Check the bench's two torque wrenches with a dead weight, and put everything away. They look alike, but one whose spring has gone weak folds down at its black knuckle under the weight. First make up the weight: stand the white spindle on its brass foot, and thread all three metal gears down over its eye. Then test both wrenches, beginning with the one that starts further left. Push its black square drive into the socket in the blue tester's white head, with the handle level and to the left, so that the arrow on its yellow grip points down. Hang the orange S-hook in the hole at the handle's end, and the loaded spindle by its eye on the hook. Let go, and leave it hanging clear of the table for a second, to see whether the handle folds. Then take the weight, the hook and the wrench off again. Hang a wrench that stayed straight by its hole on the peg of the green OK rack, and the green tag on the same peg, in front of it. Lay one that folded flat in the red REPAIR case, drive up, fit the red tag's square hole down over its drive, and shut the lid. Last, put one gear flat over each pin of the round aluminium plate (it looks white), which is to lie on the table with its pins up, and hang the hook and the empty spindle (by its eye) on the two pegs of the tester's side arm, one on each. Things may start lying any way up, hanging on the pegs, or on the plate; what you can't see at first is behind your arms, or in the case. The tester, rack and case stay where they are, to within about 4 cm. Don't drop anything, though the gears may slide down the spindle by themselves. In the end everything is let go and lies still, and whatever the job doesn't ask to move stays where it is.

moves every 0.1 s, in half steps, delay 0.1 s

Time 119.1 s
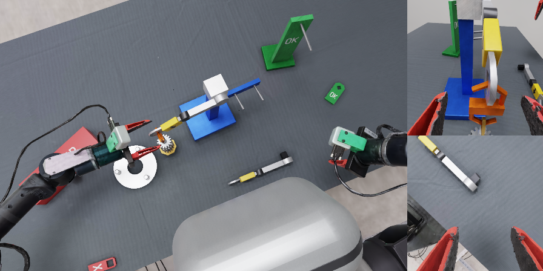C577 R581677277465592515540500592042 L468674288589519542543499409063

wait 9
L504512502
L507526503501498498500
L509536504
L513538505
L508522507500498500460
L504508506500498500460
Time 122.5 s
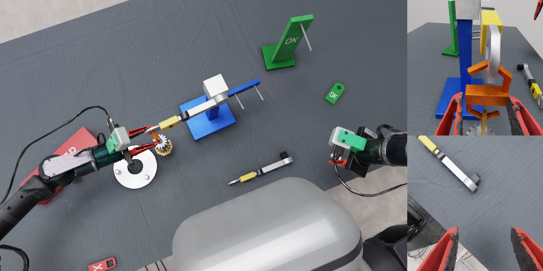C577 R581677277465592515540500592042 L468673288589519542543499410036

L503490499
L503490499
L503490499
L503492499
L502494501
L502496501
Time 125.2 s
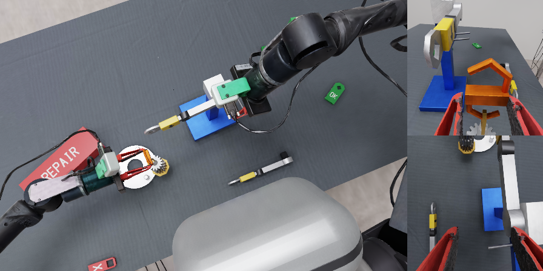C577 R508648299458589485461496592042 L462669271590519539540497409036

R426508513495492496500 L431498483
R460510503495494496500 L447500487
R484508496 L460498488
R498504495 L477500493
L488500497
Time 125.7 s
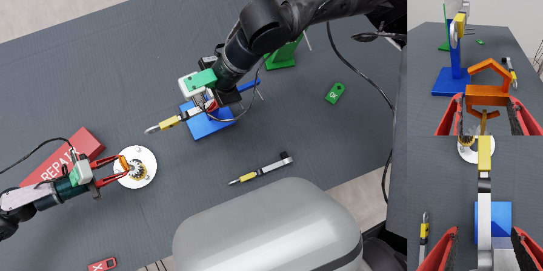C577 R498649301460590482457499590042 L451668268589519541542498409036

L494502500
L494502500
L494502500
L494502498
L496500498
hold
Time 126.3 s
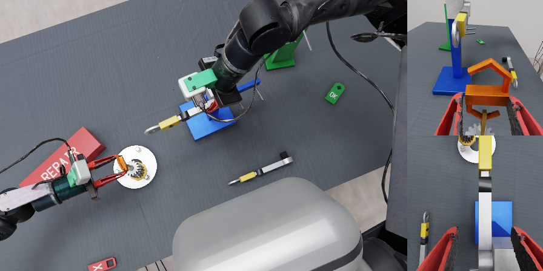C577 R498649301460590482457499590042 L451668268589519541542498409036

hold
R493512497
R487524495502502501500
R481536494
R479542489
R477544488
R477544486
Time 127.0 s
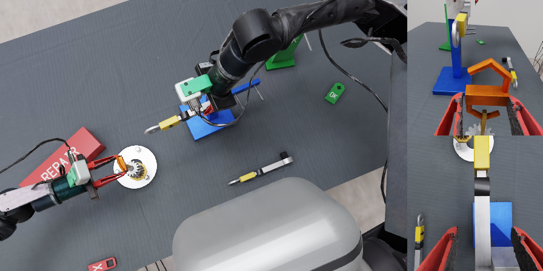C577 R496656301460590483458498591042 L450668268589519541542498409036

R480536490
R482530491
R487516495498500504460
R493506497498500504460
R497500501501500503473
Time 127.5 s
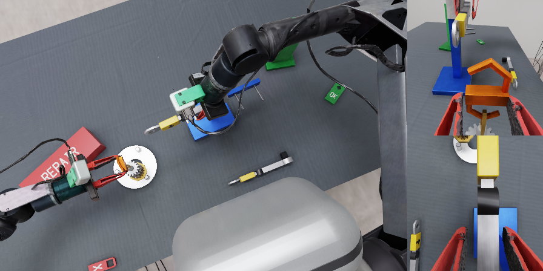C577 R492663299460590483457498590016 L450668268589519541542498409036

R497500501500500500485
R497500501500500500485
R498500499500500500485
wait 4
R500498500498500504490
R499496497
R498494499497500507490
R500492500497500507490
R499492497496500509490
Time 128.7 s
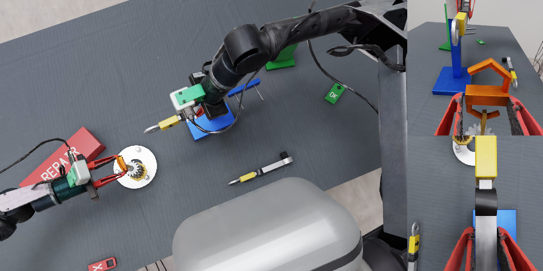C577 R492662299457588481458498591016 L450668268589519541542498409036

R501494498498500506490
R502494496
R502496494
R501496492
R501496492
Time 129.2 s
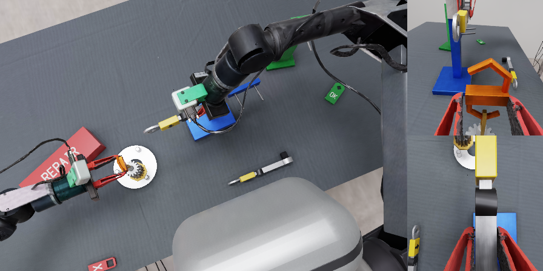C577 R493662298455587481457498590016 L450668268589519541542498409036

R502496494
R503496493
R501496492
R501498492
R502498494
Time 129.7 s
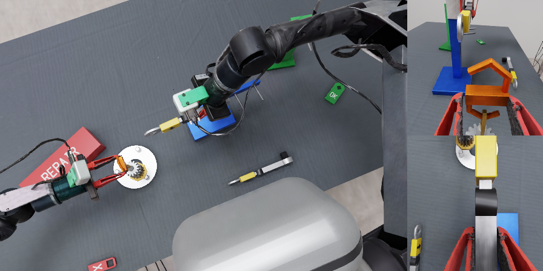C577 R493662297455587481457498590016 L450668268589519541542498409036

R503496493
R500496494
R500496494
R500496494
R501496492
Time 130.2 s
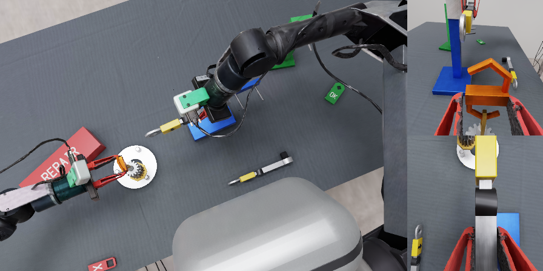C577 R493662296455587481457498590016 L450668268589519541542498409036

R501496492
R503496493
R502496494
R502496494
R501496492
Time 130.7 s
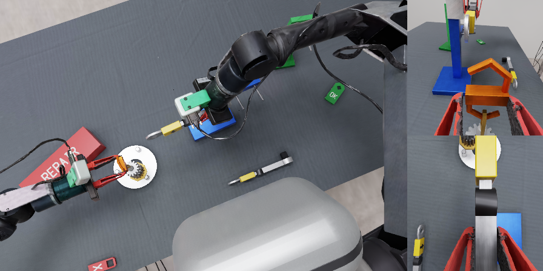C577 R494662295456587480457498590016 L450668268589519541542498409036

R501496492
R502496496
R501494498
R500494500
R500494500
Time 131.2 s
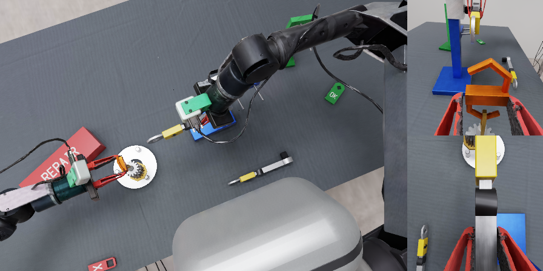C577 R495662293456587479457499590016 L450668268589519541542498409036

R501494498
R501494498
R501494498
R502494501
R503494499
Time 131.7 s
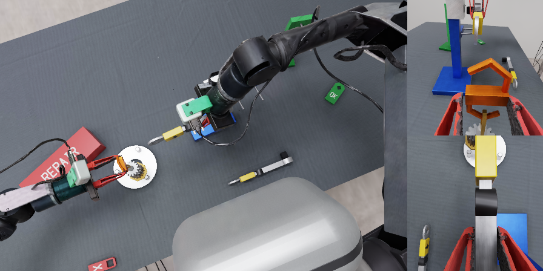C577 R495663292456587479456499590016 L450668268589519541542498409036

R500494500
R501494498
R501494498
R501494498
R499492502
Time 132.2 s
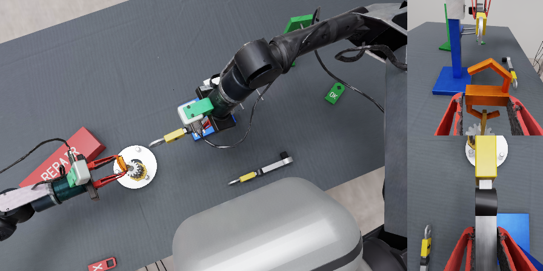C577 R496663291456587479457499590016 L450668268589519541542498409036

R498492504
R498494504
R498494504
R498494504
R498494504
R499496502
hold
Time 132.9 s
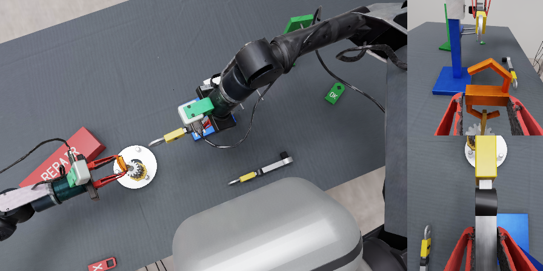C577 R496662291455587480457499590016 L450668268589519541542498409036

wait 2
R522518489506498500490
R544540477511494500490
R564570470508494497490
R571590473
R573604476495502496490
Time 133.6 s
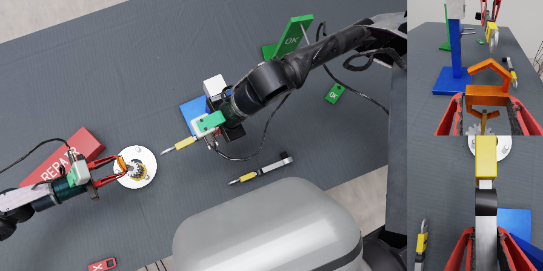C577 R504671287455588485454491588016 L450668268589519541542498409036

R573612480491504494490
R570616483490506494490
R568616482487508495490
R566616481487510495490
R568618482490512494490
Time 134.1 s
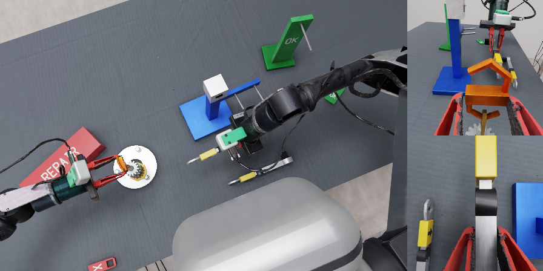C577 R519697284455588483458496591016 L450668268589519541542498409036

R557606482491510494490
R548596483493508495490
R528576483495504496490
R516562483495502496490
R505552487
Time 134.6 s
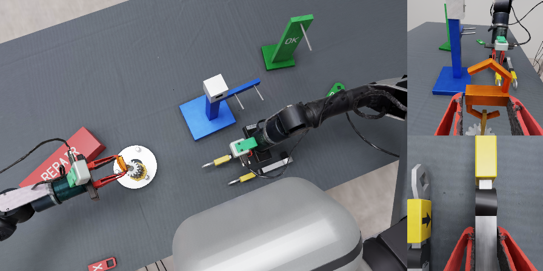C577 R527715283457589483463500593016 L450668268589519541542498409036

R502550490
R500532489
R499514487
R497504490
R497502492
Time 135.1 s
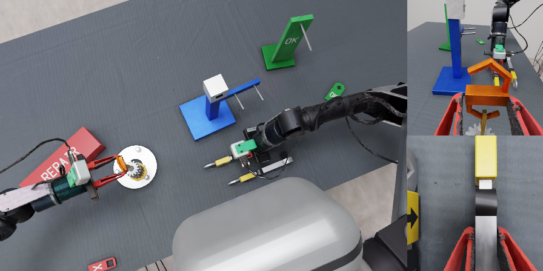C577 R528722283457589483464501593016 L450668268589519541542498409036

R499502493
R499502493
R499502493
R500502496
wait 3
R500500500500500500525
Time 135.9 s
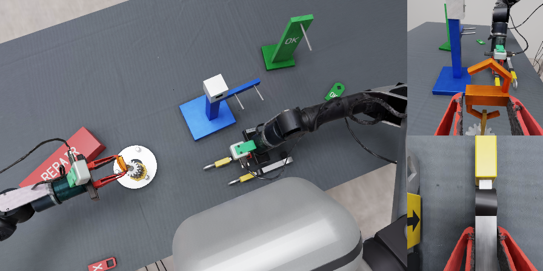C577 R528722282457589483464501593016 L450668268589519541542498409036

R500500500500500500525
R500500500500500500520
hold
hold
hold
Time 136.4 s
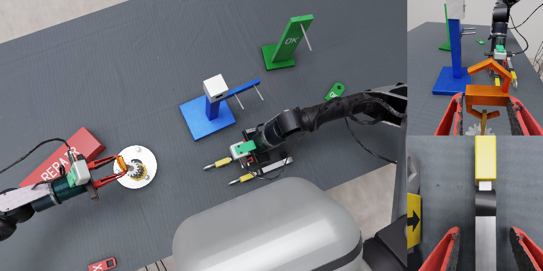C577 R528722282457589483464501593040 L450668268589519541542498409036

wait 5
R514476503
R527450509
R532444517
R534450527
R545462512506502490500
R558472500509502482500
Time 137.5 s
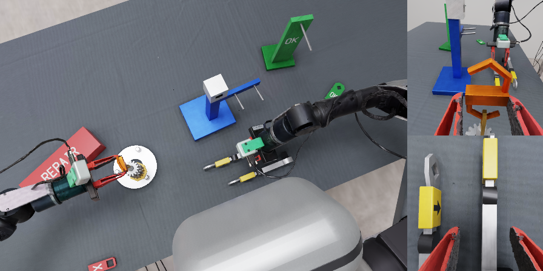C577 R532712282457588481462501593040 L450668268589519541542498409036

R578484478513502473500
R597494464516502466500
R587498462513500469500
R573502465511500474500
R540502482506500485500
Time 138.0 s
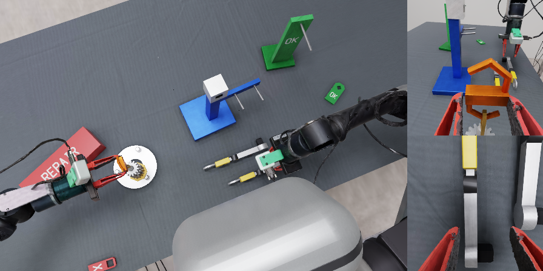C577 R553709275482598493463500593040 L450668268589519541542498409036

R515502491
R504502500
R506502502
R506502502
R506502502
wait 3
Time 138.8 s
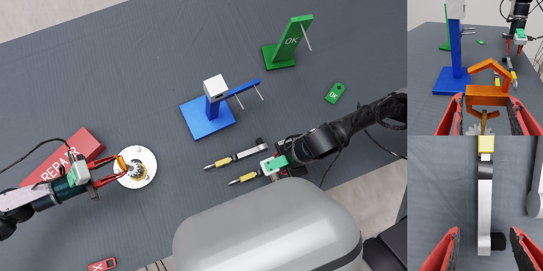C577 R554709273484598493462500593040 L450668268589519541542498409036

R497520501
R493538501
R489552495
R485558490
R484554487
R488546487
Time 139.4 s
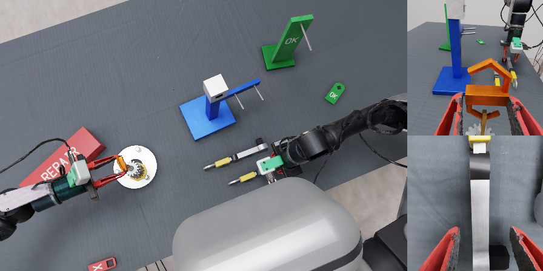C577 R554719275485599495464500593040 L450668268589519541542498409036

R491526490499498502460
R494510493499498502460
R495502496499500502475
R494500498499500502485
R494500498499500502485
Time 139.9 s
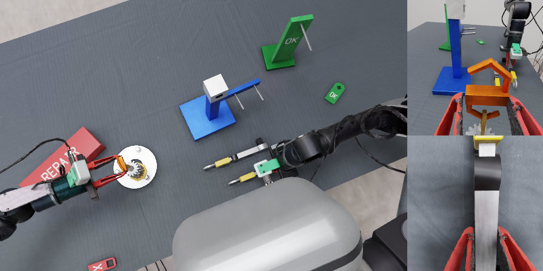C577 R553724273485599494463500593016 L450668268589519541542498409036

R494500498499500502485
R494500498
R494500498
R496500498
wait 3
R500474500
R503450499
R501440507
R499442519505498498490
R487438531506496496490
R472432536505494498490
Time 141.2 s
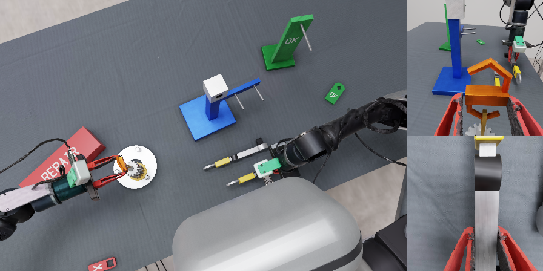C577 R551714272484598491463503593016 L450668268589519541542498409036

R452420549506492500490
R441410556506490502490
R434404562507490503490
R433402563510492502490
R432402561509494499490
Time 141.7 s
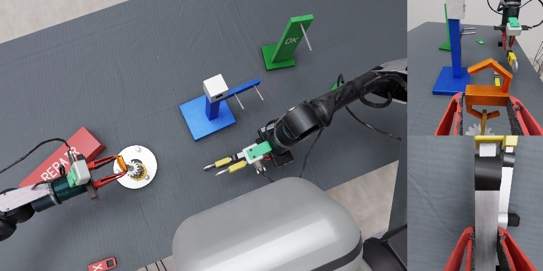C577 R539694282485598489458504591016 L450668268589519541542498409036

R434402557508494501490
R434402555508494501490
R437402554509498499490
R440404551509500499490
R444406548509498499490
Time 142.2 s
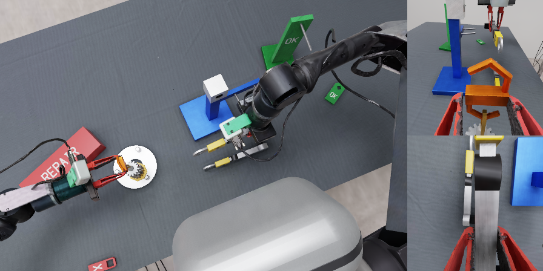C577 R523674293486599490457503590016 L450668268589519541542498409036

R456420540507498499490
R465434533507500499490
R484460519
R498480510
R509492506
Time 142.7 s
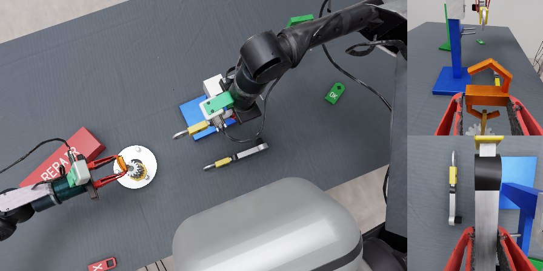C577 R515662298485599492457500590016 L450668268589519541542498409036

R510494506
R509494506
R509494506
R507494505
R505496504
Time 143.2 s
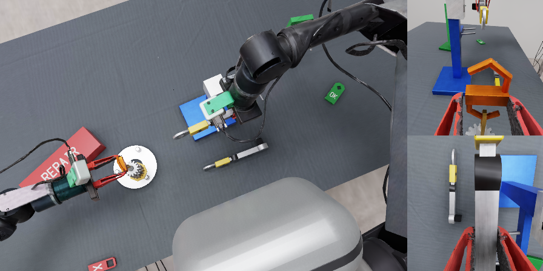C577 R515662298486599493456500590016 L450668268589519541542498409036

hold
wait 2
R483502493
R467504486499502502490
R451504478
R441506474497500503490
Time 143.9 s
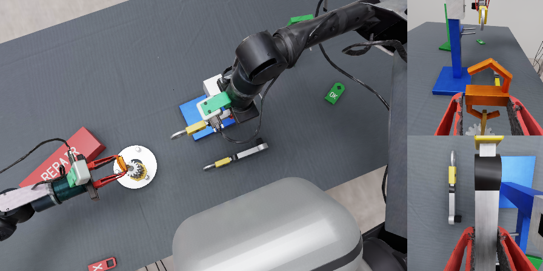C577 R512661297486599494458500591016 L450668268589519541542498409036

R446506474
R453506477
R467506485
R475504492
R484504502
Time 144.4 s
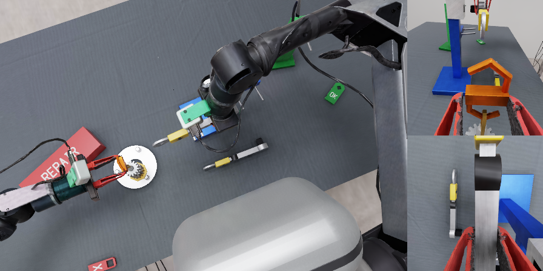C577 R503662293485599493457500590016 L450668268589519541542498409036

R488504508
R493504506
R495504502
R496504500
R496504498
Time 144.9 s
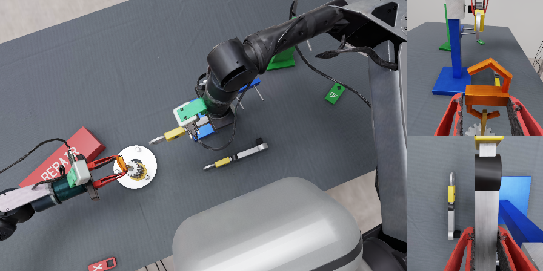C577 R502662294485599492457501590016 L450668268589519541542498409036

R498502499
R498502499
hold
R497502501
R497502503
R496502505
R496500505
R496500505
R496500505
R498500506
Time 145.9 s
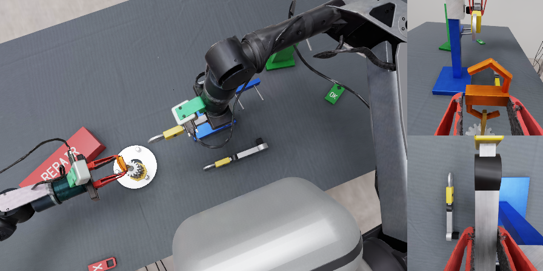C577 R501662295485599492458501591016 L450668268589519541542498409036

R498500504
R498500504
R498502506
R498502506
R498500506
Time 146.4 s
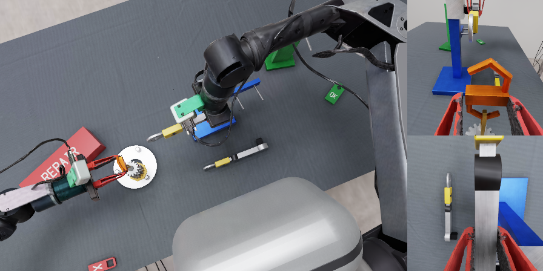C577 R500663297485598492458501591016 L450668268589519541542498409036

R498500506
R498500506
R497500507
R496500509
R495500511
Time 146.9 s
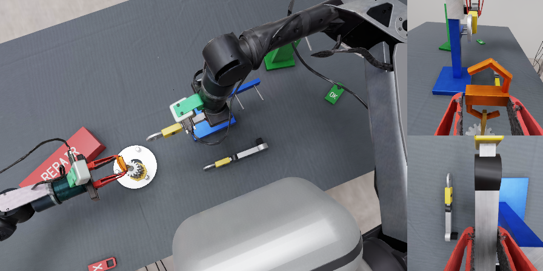C577 R500663297485599491458502591016 L450668268589519541542498409036

R495500513
R494500515
R500500500500500500490
hold
hold
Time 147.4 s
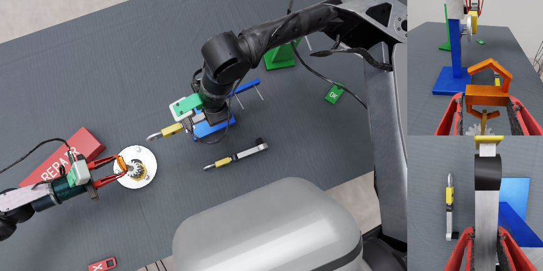C577 R500663297486599491457503590016 L450668268589519541542498409036

hold
R503498499
R504498495
R507496492501502503490
R510494491503502503490
R509494495
R506494502
R501496503
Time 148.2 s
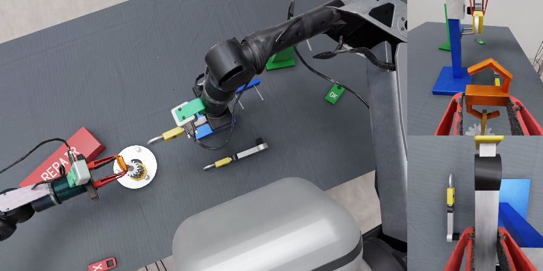C577 R501662295484598492457501590016 L450668268589519541542498409036

R502496501
R502496501
R502496501
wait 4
R499500502
hold
R498500504
R498500506
R498502506
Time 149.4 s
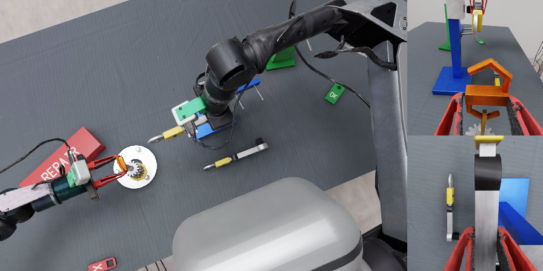C577 R501662295484598492458500591016 L450668268589519541542498409036

R498502506
R498502506
R496502505
R497504503499498497490
R498504504
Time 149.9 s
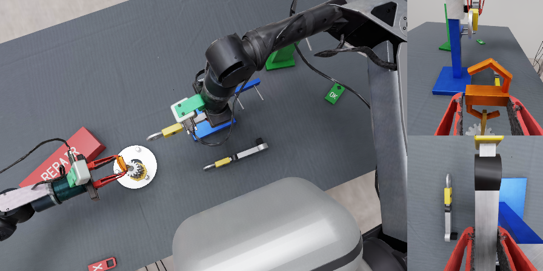C577 R500662297484598492458500591016 L450668268589519541542498409036

R498504504
R499504502
R499504502
R498504504
R498504506
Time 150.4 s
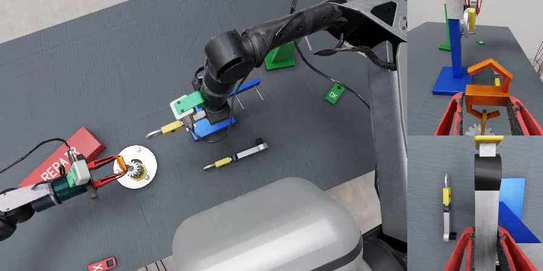C577 R500662298484598492458501591016 L450668268589519541542498409036

R498504506
R500504506
R500504504
R500504506
R500504506
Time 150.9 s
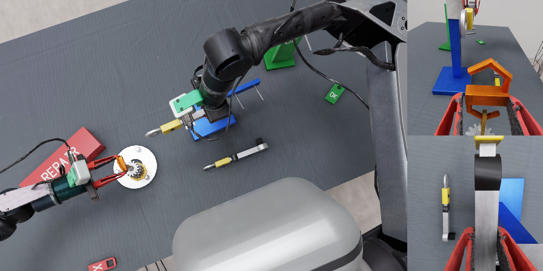C577 R499662299484598492458501591016 L450668268589519541542498409036

R498504506
R500504506
R500504506
R500504506
R500504506
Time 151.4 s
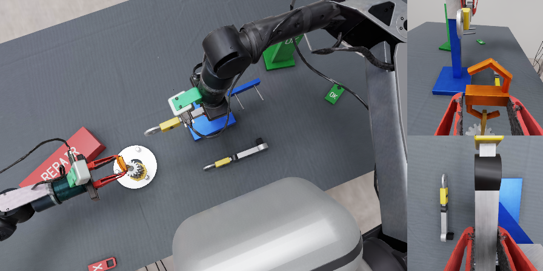C577 R499662300484598492458501591016 L450668268589519541542498409036

R500504506
R500504506
R500504506499498497490
R500504506
R500504504
